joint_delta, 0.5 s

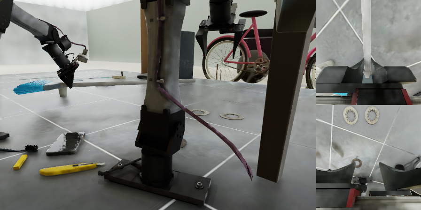R joints -12 91 103 -74 -4 -9, 332 -373 262, 49 -2 -87, -3 -100 1, 81. L joints 8 110 90 -48 24 60, 436 334 109, 40 -35 -85, -80 -59 -13, 21. Camera -363 -467 263, 89 38 -24, 39 -92 0

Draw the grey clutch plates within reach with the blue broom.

R488596468629502518493 L476578480575496356479
